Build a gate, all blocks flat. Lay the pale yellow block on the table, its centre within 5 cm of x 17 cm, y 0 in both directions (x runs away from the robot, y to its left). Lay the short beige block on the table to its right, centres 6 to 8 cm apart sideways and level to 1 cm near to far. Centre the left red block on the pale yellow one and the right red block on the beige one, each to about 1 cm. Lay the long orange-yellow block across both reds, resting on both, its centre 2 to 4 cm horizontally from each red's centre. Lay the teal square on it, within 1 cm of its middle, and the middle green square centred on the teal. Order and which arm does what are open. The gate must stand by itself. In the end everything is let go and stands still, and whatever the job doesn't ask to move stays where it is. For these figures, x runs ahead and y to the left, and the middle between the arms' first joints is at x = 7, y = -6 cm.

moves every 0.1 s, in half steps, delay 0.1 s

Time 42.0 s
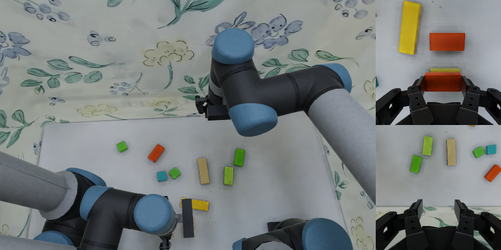C567 R516683328500600500400500494050 L479726257500600500506500400054

L496502497
L496502499
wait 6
L500508502
L498514502
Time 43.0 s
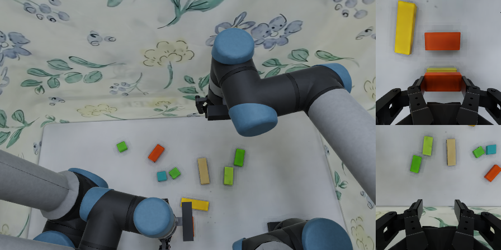C567 R516683328500600500400500494050 L479726257500600500506500400054

L498518502
L498516502
L500512502
L500510502
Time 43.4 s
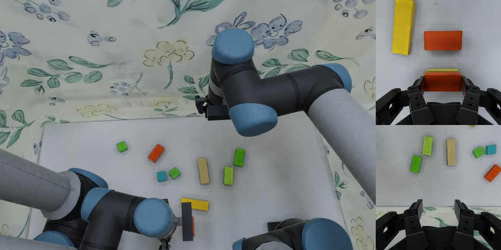C567 R516683328500600500400500494050 L479729257500600500506500400054

L500510502
L500508502
L500506502
L500502502500500500526
